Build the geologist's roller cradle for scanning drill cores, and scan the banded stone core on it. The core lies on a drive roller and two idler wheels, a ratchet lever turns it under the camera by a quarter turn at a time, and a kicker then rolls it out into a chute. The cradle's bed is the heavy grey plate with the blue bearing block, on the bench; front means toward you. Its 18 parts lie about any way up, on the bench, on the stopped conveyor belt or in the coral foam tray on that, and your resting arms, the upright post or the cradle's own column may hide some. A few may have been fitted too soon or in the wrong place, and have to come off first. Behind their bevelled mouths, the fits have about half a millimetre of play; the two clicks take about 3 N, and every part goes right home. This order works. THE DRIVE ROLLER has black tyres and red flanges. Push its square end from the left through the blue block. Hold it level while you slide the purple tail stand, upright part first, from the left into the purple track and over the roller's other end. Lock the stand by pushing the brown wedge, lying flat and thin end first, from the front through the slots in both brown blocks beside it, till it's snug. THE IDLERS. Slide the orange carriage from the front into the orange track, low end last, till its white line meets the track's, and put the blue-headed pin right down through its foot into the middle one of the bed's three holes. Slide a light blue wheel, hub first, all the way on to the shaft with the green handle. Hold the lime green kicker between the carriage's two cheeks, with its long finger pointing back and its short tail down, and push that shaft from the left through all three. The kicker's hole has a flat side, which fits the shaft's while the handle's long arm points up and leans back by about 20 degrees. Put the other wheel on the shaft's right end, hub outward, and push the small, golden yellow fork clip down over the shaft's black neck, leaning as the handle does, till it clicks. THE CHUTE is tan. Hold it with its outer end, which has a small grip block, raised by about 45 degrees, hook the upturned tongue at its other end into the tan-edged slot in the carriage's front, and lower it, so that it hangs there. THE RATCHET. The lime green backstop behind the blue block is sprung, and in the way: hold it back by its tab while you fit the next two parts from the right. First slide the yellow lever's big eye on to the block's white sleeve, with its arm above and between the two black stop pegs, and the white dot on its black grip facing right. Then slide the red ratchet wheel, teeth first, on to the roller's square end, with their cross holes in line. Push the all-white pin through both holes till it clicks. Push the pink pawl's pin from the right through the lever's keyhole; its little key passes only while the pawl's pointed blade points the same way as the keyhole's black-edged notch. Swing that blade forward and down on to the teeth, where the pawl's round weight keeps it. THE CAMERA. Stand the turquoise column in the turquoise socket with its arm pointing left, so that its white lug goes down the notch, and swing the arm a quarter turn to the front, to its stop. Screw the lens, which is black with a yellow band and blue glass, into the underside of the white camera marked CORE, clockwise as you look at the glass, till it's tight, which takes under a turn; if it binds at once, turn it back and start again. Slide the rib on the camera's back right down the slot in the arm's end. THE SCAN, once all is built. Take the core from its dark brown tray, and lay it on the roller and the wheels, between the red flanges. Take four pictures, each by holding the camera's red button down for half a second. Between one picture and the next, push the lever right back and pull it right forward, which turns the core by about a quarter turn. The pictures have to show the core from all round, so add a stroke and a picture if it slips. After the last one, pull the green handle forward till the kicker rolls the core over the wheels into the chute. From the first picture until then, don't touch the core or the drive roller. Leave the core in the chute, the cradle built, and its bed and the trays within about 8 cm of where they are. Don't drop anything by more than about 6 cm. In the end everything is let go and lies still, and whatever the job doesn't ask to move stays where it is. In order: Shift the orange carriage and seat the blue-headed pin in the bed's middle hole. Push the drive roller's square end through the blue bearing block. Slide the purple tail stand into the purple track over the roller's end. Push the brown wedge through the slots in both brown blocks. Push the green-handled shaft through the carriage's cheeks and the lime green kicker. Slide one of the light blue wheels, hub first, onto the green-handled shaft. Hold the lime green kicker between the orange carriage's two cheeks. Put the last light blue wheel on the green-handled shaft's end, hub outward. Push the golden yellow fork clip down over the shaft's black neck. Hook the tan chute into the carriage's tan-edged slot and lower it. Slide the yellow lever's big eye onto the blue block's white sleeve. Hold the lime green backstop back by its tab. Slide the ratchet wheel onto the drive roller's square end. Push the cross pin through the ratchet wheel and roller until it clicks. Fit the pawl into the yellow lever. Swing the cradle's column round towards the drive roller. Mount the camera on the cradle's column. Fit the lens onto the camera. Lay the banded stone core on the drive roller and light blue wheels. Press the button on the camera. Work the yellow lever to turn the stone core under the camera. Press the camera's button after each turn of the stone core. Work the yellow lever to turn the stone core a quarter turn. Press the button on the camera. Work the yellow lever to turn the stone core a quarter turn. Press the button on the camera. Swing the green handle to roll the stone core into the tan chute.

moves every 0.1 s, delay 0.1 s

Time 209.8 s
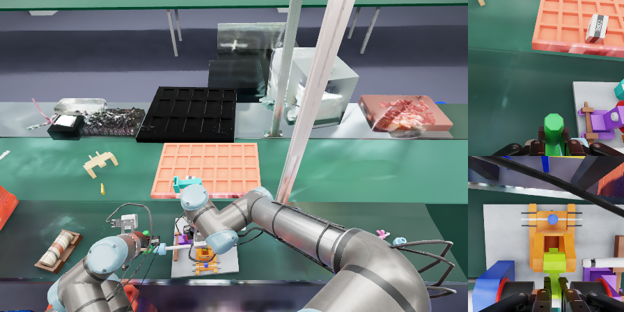C547 R473721355499600510401500490012 L424710348496586550599498511020

R499503499
R500502499
R500502499
hold
hold
